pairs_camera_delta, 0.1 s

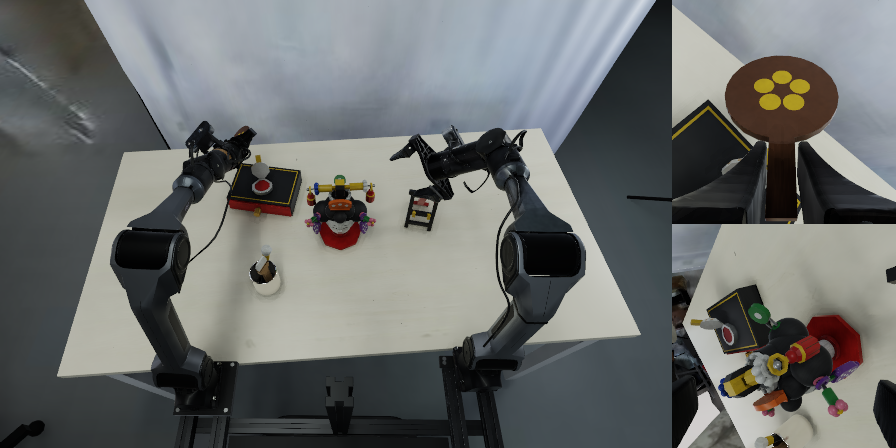R 168 -115 892, -62 11 77, 56 75 34, 99. L -250 -194 989, 7 -37 93, 72 -63 -30, 15. Camera 934, -1 -53 -85

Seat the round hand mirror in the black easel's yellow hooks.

R: position x=-6 y=-3 z=-11 rotation rx=-0.4 ry=-5.1 rz=+6.7 grip=+1 | L: position x=+40 y=+14 z=-18 rotation rx=-3.0 ry=+7.2 rz=-1.9 grip=-15
